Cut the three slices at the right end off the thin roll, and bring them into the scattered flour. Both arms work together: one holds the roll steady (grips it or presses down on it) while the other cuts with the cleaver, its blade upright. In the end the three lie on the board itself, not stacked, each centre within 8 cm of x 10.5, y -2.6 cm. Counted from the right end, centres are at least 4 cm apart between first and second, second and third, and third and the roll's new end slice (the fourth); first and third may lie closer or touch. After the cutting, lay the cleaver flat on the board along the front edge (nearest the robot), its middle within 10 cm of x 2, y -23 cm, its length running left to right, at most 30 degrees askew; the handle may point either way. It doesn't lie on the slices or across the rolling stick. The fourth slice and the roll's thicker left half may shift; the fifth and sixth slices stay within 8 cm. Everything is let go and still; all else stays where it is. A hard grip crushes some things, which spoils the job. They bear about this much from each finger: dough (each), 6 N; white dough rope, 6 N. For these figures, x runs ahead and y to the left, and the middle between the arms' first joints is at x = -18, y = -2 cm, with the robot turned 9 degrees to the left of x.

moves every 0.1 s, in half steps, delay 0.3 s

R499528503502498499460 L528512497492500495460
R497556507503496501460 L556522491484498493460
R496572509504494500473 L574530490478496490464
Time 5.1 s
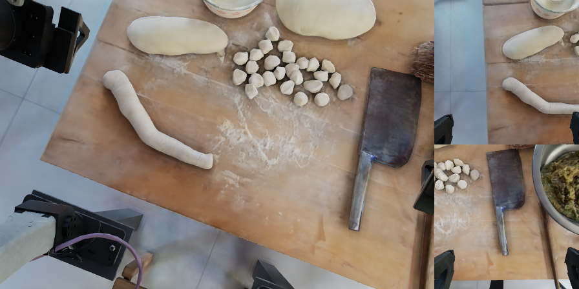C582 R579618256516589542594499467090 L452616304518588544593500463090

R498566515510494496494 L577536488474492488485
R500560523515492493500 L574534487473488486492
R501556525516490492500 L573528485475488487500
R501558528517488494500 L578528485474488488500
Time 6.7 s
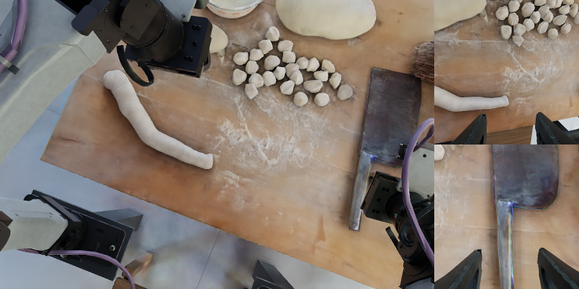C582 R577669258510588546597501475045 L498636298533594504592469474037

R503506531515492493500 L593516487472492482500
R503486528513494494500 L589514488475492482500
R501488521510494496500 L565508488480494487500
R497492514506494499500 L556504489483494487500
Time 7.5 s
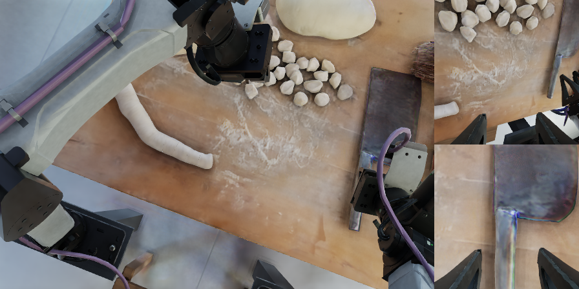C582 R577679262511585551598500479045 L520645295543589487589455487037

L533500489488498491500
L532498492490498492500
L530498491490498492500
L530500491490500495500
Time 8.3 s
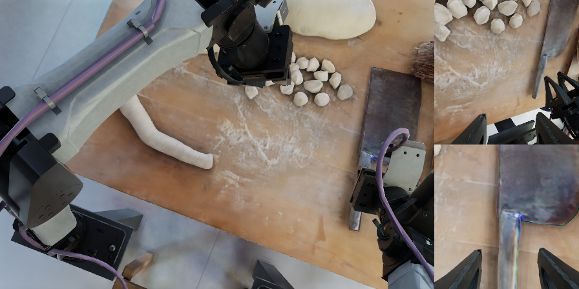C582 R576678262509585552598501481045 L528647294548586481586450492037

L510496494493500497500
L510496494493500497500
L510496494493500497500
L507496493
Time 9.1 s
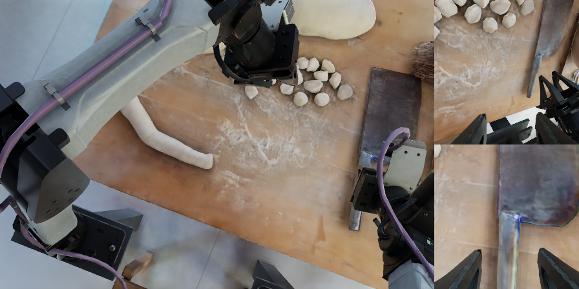C582 R576678263509585552598501481045 L530647294550584479585448494037

hold
hold
hold
hold
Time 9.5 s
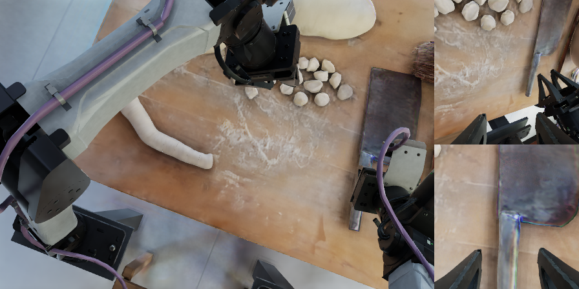C582 R576678263509585552598501481045 L531647293550584478585448494037

R500522504
R501538509
R502540511
R499540510
R498536508
R497534507
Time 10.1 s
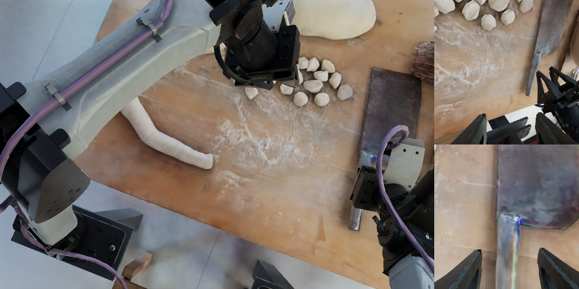C582 R577682264509585551598501482045 L531647293550584478585448494037

R497528502
R498524501
R497524499
R496526498
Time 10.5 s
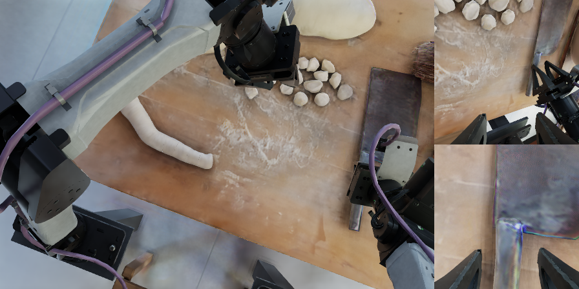C582 R577686266508585552598501483045 L531647293550584478585448494037

R495528496
R495526496
R494522494
R495516491
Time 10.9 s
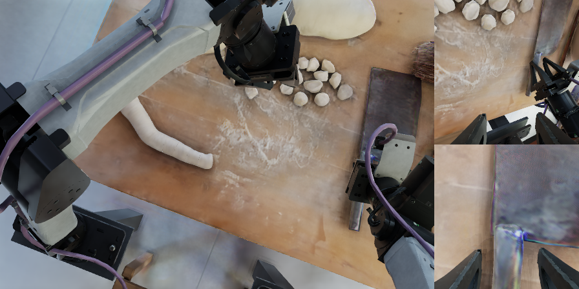C582 R578689267509584553598501483045 L531647293550584478585448494037

R494512490
R494510490
R494510490
R494510490
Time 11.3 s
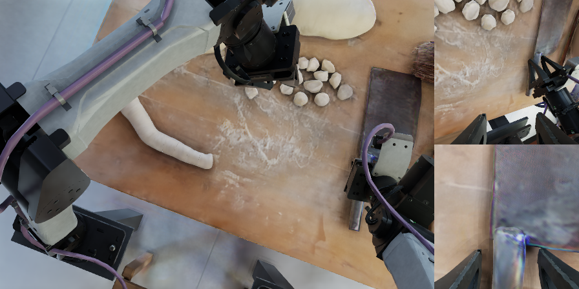C582 R578690267509584553598501483045 L531647293550584478585448494037

R496510490
R499506494
R501502497
R501502497
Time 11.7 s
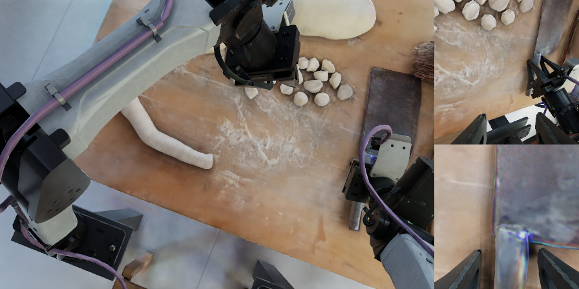C582 R577691267509584553598501482045 L531647293550584478585448494037

R501502497
R499502498
hold
R498502497
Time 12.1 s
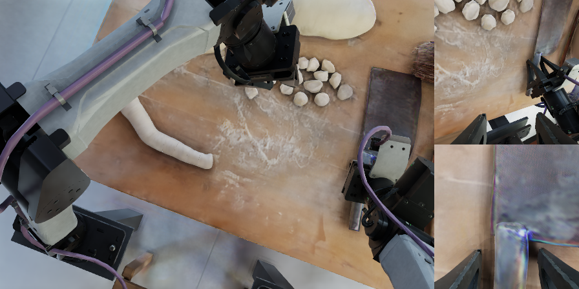C582 R577691267509584553598501482045 L531647293550584478585448494037

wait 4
R499502498500500500460
R499502498500500500460
R499502498500500500475
R498502497500500500475
R498502497498500501475
R492490484
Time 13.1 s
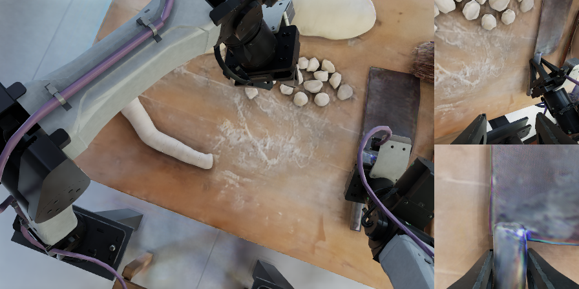C582 R577691267510584553598500481026 L530647293550584478585448494037

R487478471499500503490
R482456467500498507490
R481432474502498511490
R479412492508496516490
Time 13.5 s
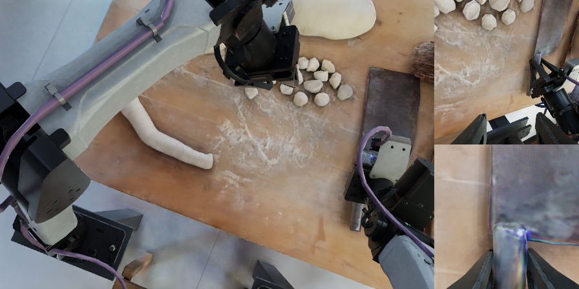C582 R577691266510585552598500481026 L530647293550584478585448494037

R475396506513496520490
R466390521518494529490
R455386530524494535490
R443392530526494543490
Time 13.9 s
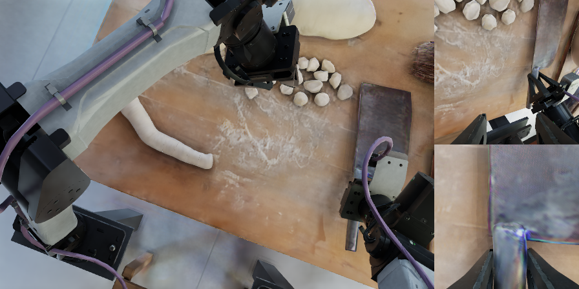C582 R571685256503589546598507480026 L530647293550584478585448494037

R433394529527494547490
R430394527527494551490
R429390530528494553490
R426394532531494554490
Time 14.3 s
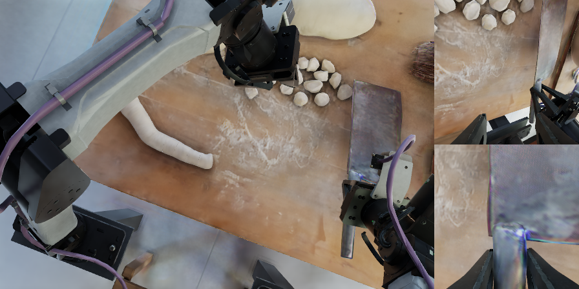C582 R565677256489587547595523481026 L530647293550584478585448494037

R425398530531494554490
R422408529532492555490
R421414528532492555490
R418420527535492556490
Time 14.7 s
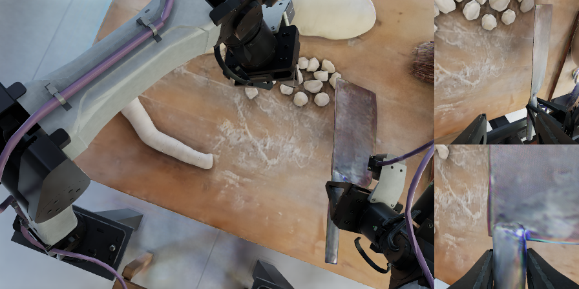C582 R554669255466580550585548479026 L530647293550584478585448494037

R413426523534492559490
R414428520534492559490
R416424524535492561490
R442422529536492543490 L510514496
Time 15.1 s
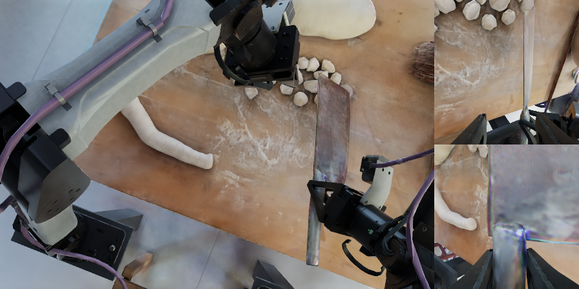C582 R543665254449568552571568480026 L530647293550584478585448494037

R465424531535492530490 L519530493
R483428529533492519490 L519528493
R488434526532490513490 L524530492
R488440522530490510490 L525528494
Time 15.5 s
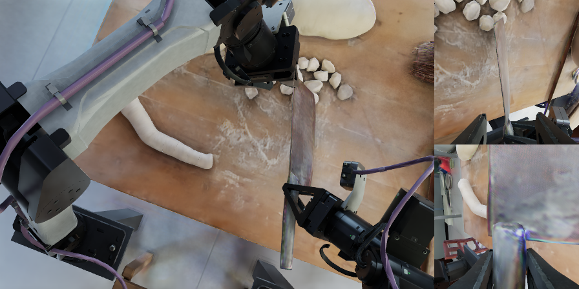C582 R534664254438557555556580481026 L531648293550584478585448495037

R489442521530490510490 L524528497
R491446520529490508490 L520522497
R492454517523492507490 L518518498
R493464511518492506490 L516514499
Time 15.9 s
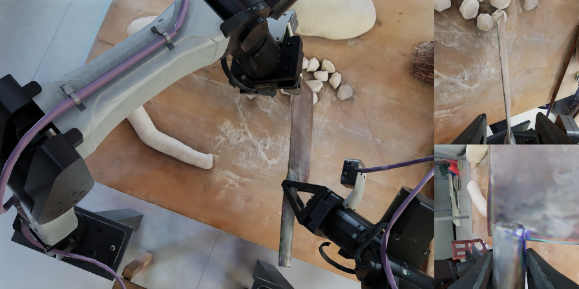C582 R534662255436553556553583483026 L533653291549584478586449494037

R496474509511496503490 L517516497
R499482506507496503490 L517518497
R499492503 L516520495
L516520495
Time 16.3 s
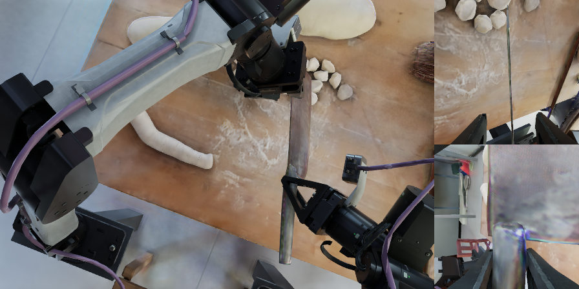C582 R533657257433545559551586493026 L535655291550584478585448494037

R499506498 L512514497
R501508497 L509508499
R501508497 L507504500
R501506497 L504502500
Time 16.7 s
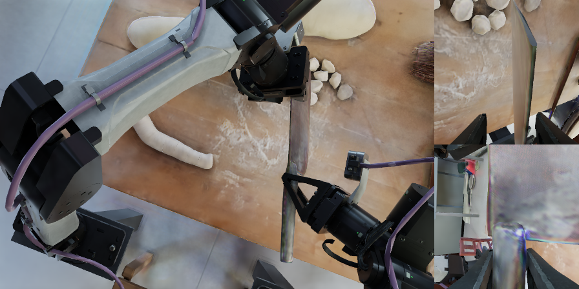C582 R532655258432543560550586496026 L537658290549584478585448494037

R501506497 L504502500
R501506497 L504504500
R501504497 L503504498
L503502498
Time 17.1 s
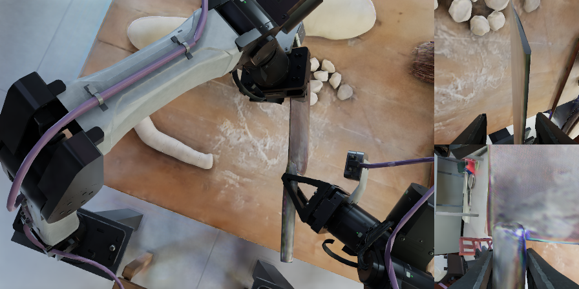C582 R532655258432543559551586496026 L537658290550584478585448494037

hold
hold
hold
hold
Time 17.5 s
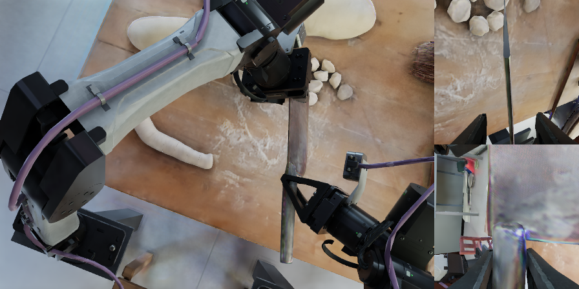C582 R532656257432543559550586495026 L537659290550584478585448494037

L500500500500500500463
L500500500500500500463
L500500500500500500484
hold
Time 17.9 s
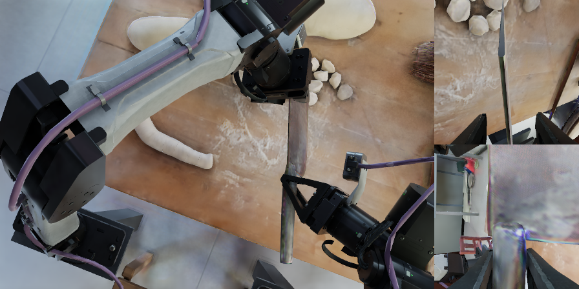C582 R532656257431543558550586495026 L537659290550584478585448494027

hold
hold
hold
hold
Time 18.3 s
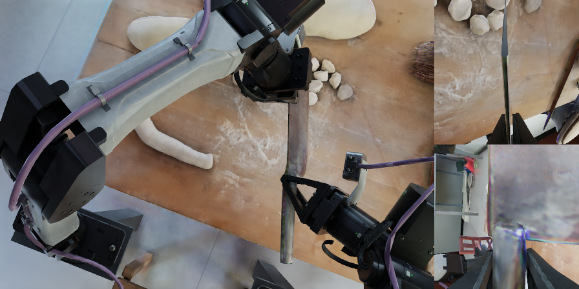C582 R532656257432544558551586495026 L537659290550584478586449497002

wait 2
R501500502500502500520
R501500502500502500520
R501500502500502500518
R501510497 L502492496494496499499
R500514493492502498500 L506482494491492496499
R500518493490502499500 L507478493491492496499
R500520493485502483500 L507478493491492496499
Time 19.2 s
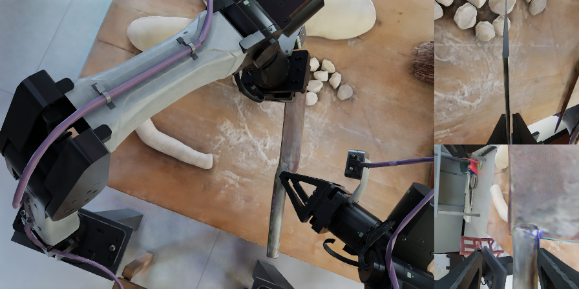C582 R532653259431541560550586499045 L536661291547586480586451489002

R500522493481500469500 L507480493492494495499
R503522493477500455500 L507480493494496494499
R507522493476500449500 L507480496496498493499
R510526489475500448500 L508480497499500494499
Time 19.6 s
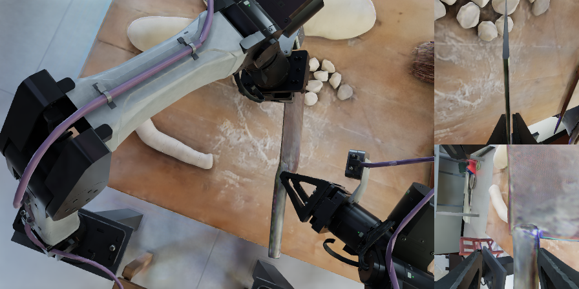C582 R532654258432544559552585496045 L536661291546586480587451492002

R512528488474500446500 L508480497499500494499
R515530486473500444500 L508482497499500494499
R517532485471502442500 L506486499
R518534484470502443500 L506488499
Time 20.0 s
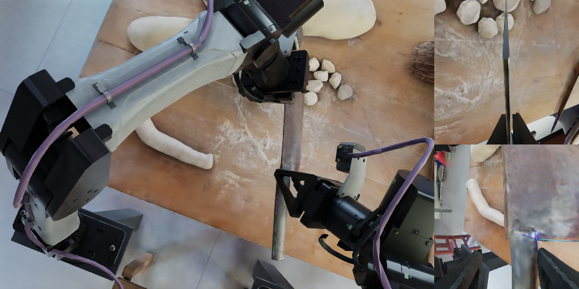C582 R531654259444564553572569491045 L536661291547586479587451494002

R520534483468504445500 L504490500
R524534483468506445500 L503490501
R526532481470506443500 L501494502
R530526484473506441500 L498498504
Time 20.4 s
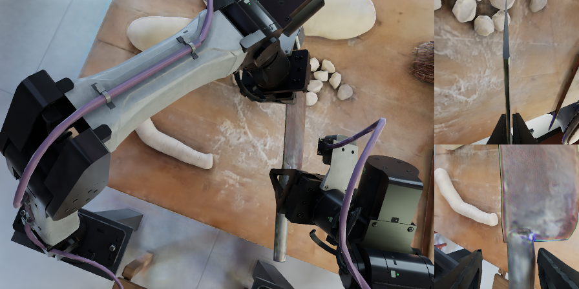C582 R531655259459579546586550490045 L537660290548585478586450494002

R532522487475506440500 L496500505506500501499
R534520486474506439500 L496502505506500501499
R534518486474506439500 L496504505507500503499
R535514485476506438500 L496506505
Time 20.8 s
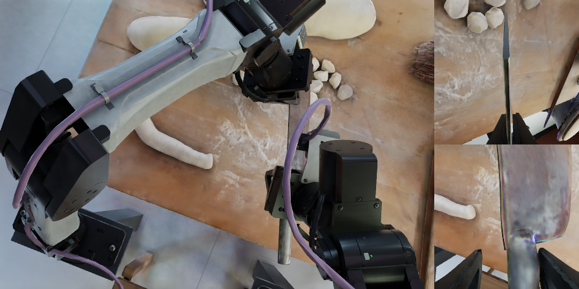C582 R530657258478591535595528488045 L538659290550584477585448496002

R535512485477506439500 L495508503
R535510485478506438500 L495510503
R535506485478504438500 L495510503
R535504485479502435500 L496510500
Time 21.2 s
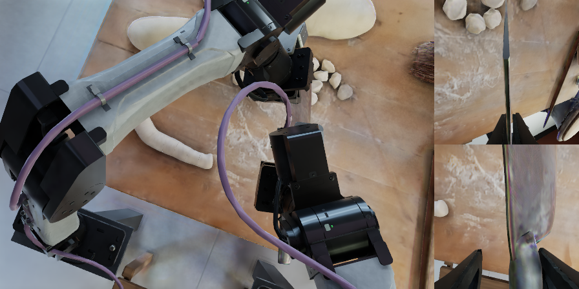C582 R531659258504597524599498488045 L538658290550584478585448495002

R535500485479502435500 L497508499
R535496488479502435500 L499508498
R535494488482500436500 L499504498
R535492488487500449500
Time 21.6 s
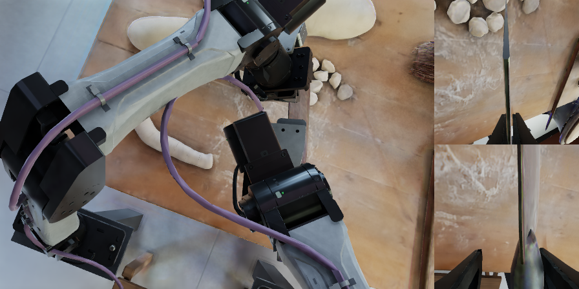C582 R531661257525596515597476490045 L537658291549584479586449494002

R533490489494500464500 L501502497
R530488491496500474500
R528488492496500479500
R525490491497498480500
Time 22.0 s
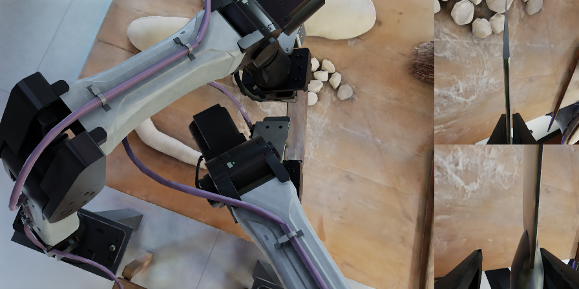C582 R532662257545589507589455493045 L537659291549585480586449494002

R525492491496498482500
R521494492496498482500
R516496495496498486500
R510498496497498492500
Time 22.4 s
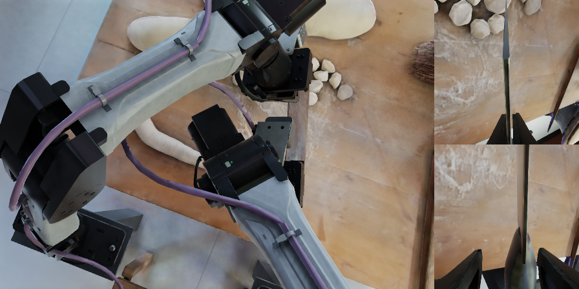C582 R533661257547588507588453492045 L537659291549585480586449493002

R504498500
hold
hold
hold
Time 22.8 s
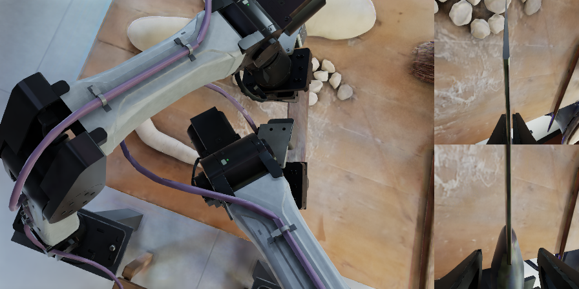C582 R536660256553584506585447494045 L537659291549585480586449493002

hold
R500500500501500502460
R500500500501500502460
R500500500501500502476
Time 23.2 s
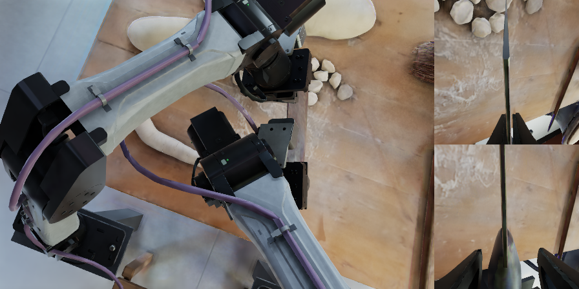C582 R536660256554584506584447494045 L537659290548585479586449494002

R500500500500500500479
R500500500500500500479
R500500500500500500479
hold
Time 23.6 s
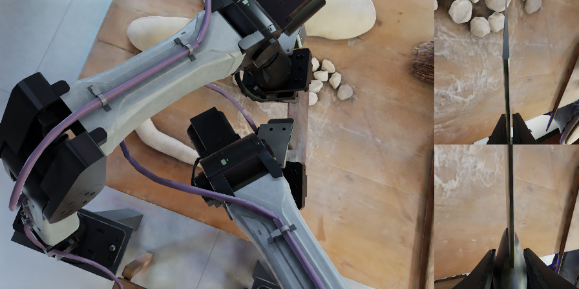C582 R535661256553584506585447494022 L537659290549585479586449494002

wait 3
L500500500500502500514
L500500500500502500509
L501500502500502500506
L497508511507500503500
L497508511507498503500
L498510513507498503500
L498510513507498503500
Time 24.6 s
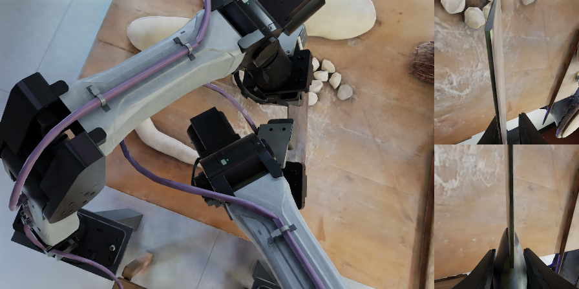C582 R535661256553585506585447494022 L538658289550583475585447495011

L484486517507498503500
L470464521507498503500
L459450518507502500500
L448444515509506499500
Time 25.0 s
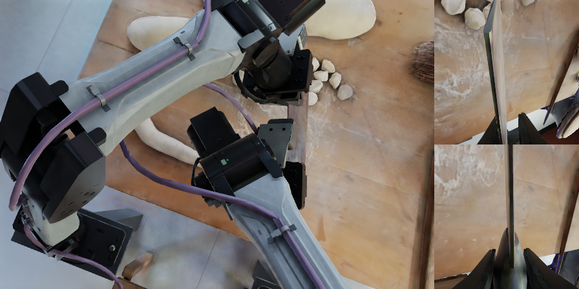C582 R535661256553585506585447494022 L538658289550583476585448494011

L444464501513516494500
L443488488518524491500
L442514479521534489500
L445530475525538487500
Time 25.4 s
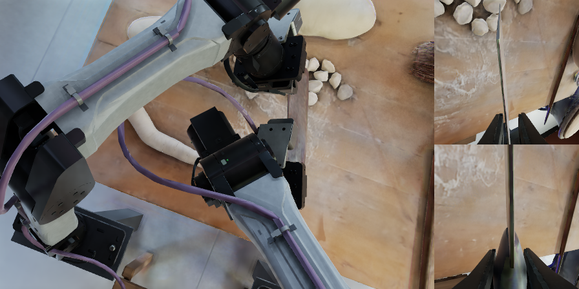C582 R535661256553585506585447494022 L533651293551583480584446491011

R479500492503506512490 L453530482529542482500
R457500484505510523490 L456528482531542478500
R438500475507516534490 L460522485533544477500
R424498472509520541490 L460522485534544475500
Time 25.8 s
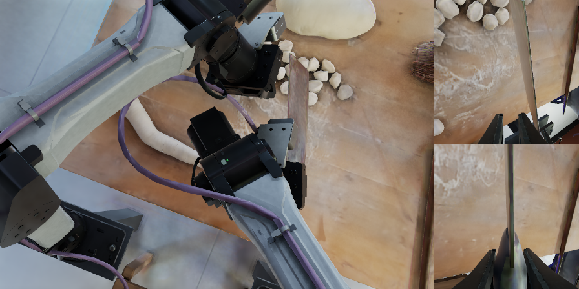C582 R535661256553585506585447494022 L524652290552583481579444474011

R421494471512522546490 L462522484534546475500
R419494472512524549490 L461524482534546475500
R418496471512524549490 L461524482534546475500
R417498472509526549490 L461524479534546475500
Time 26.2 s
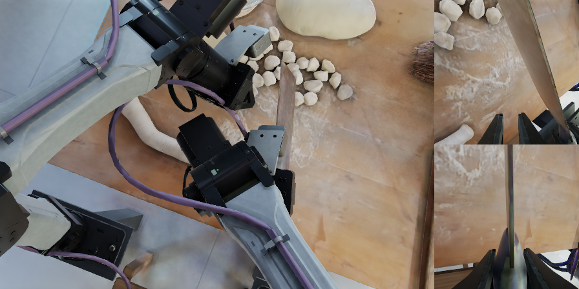C582 R528662253543590505590458489022 L516655288556581483566443451011

R413500474509526549490 L460524478534546475500
R410498476510526550490 L462526476534546475500
R408496477509524553490 L467528473534546475500
R406494478510524555490 L469532470532548476500
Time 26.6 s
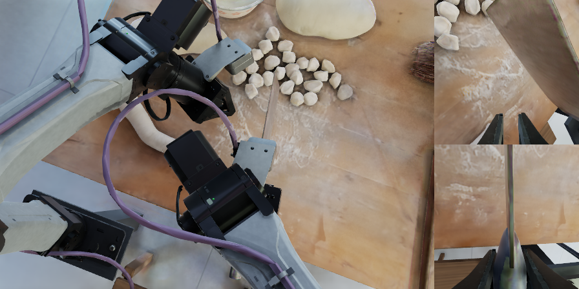C582 R518661248525597506595476479022 L509659285561577483548447430011

R427490489507518542490 L473534467532548476500
R447490498506514532490 L475536466531548474500
R463490504505508523490 L475536464531546474500
R470490505504504518490 L474536462533546473500
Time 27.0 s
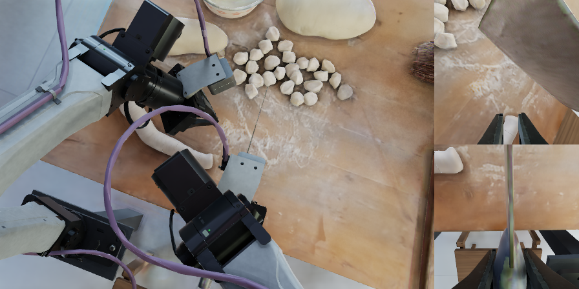C582 R508662243506600507595497468022 L502665282565574482524457413011

R473488505505502516490 L474534462533546473500
R474488504505502516490 L474534462533546473500
R479488504504500514490 L485522472521534477500
R483492503504500510490 L487522471520532478500
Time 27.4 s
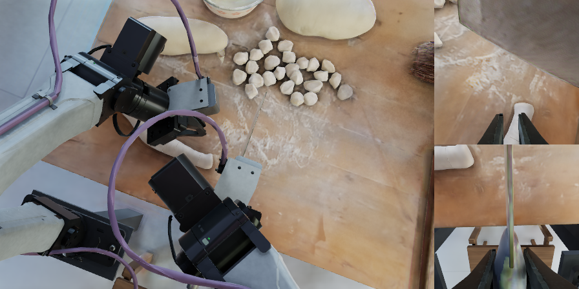C582 R506663243503600507594500465022 L498670279568571479504468405011

R490496504 L487522471516530481500
R494500501 L482530464513530483500
L486526466504522488500
L487524468501518490500
